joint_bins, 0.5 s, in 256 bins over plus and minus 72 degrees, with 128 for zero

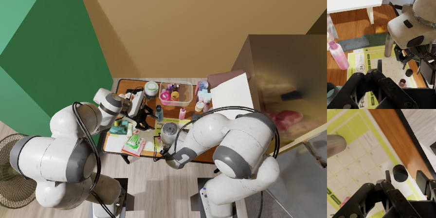R joints 18 4 27 -162 -12 166 5, 241 -34 38, 0 0 -100, -77 64 0, 45. L joints -14 -8 4 -150 -65 114 -43, 336 44 220, -22 -81 -54, -96 26 0, 63. Camera -92 5 1207, 47 -1 -88, -1 -100 1

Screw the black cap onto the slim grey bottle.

127 128 129 128 128 128 128 130 128 128 128 128 128 128 128 183
